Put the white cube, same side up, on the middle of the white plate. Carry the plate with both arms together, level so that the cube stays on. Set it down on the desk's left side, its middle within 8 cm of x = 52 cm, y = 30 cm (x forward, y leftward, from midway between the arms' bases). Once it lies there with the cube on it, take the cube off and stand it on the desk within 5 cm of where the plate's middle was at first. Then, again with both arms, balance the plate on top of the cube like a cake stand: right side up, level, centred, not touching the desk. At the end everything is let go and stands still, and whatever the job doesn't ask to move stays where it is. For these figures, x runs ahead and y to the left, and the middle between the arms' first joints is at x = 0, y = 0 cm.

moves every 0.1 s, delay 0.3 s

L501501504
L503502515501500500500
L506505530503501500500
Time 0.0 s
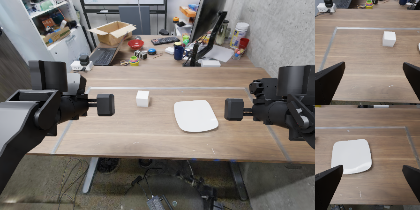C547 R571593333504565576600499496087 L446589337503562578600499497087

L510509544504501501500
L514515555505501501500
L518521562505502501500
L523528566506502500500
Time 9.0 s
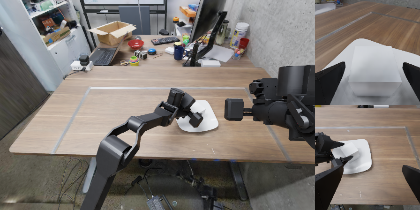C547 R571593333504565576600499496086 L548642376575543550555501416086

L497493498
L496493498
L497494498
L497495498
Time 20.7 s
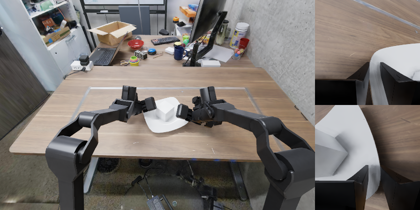C547 R533649365463578550590544498013 L481648384529564571591460499013

R487501500 L486501497500498500495
R487501501500498500490 L486500498500498500495
R486501501 L484500497500498500495
R487502500499498500490 L485501497501498500490
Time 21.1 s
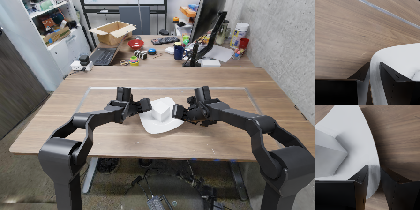C547 R528649366462578549590543501012 L475649383527565571592460502011

R487501501500498501490 L484501497501498500490
R487501501500498500490 L486500497500498500490
R487502500 L486500498
R487501500499498500490 L486500498500498500490
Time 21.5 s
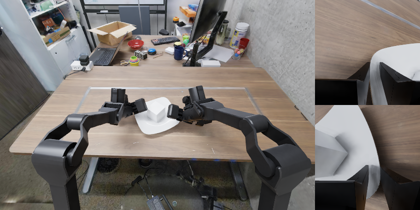C547 R523649366460578548590544504012 L469649382525565572591460505011

R487502500 L486501497500497501490
R487501501500498500490 L485501497
R486501501500498500490 L485500497501498500490
R486501501500498500490 L485501497501498500490
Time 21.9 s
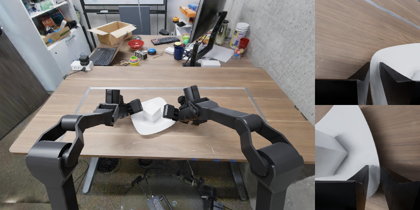C547 R518649366459578547590544506012 L463649381523565573591460507011

R487501501500498500490 L485500497500498500490
R487501500499498500490 L486500498500498500490
R488500500499498500490 L486500497
R487501500500498500490 L486501497500498500490
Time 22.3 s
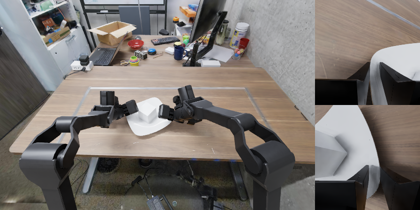C547 R512649367458578546590543508012 L457649380520564574591460510011

R486502500500498500490 L485500497
R486502500500498500490 L486500497500498500490
R486501501500498500490 L485500497500497501490
R487502501499498500490 L485501497
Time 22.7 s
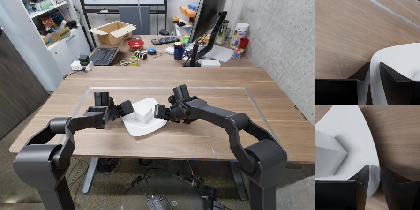C547 R507650367457578545589543511012 L452650378519565574591460512011

R487501500499498500490 L487500497501498500490
R487501500500498501490 L486501497
R487502501500498500490 L486501497500498500490
R486501501500498500490 L485501497
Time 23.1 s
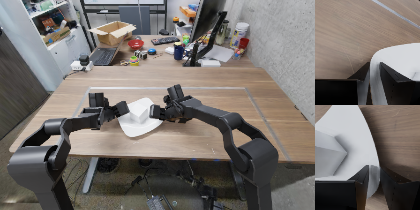C547 R502650367455578543589543513012 L446650377516565574590460515011

R486500500499498500490 L485501497500498500490
R486501500499498500490 L485500497500498500490
R486502501500498500490 L486501497500498500490
R487501501500498500490 L487500497500498500490
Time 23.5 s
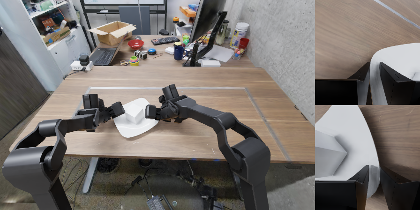C547 R496650368454578542589544516011 L440650376515565575590460517011

R488501500500498500490 L487501497500498500490
R487501500500498500490 L486500497500498501490
R485501500499498500490 L486501497500498500490
R485501501499498500490 L485500497501498500490
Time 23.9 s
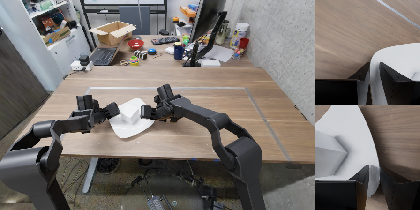C547 R492650368453578541588544518011 L435650375513565575589460520011

R486501501500498500490 L485501497500498500490
R486502500500498500490 L485500497500498501490
R488501500 L488500498500498501490
R488500501500498500490 L487501497500498500490
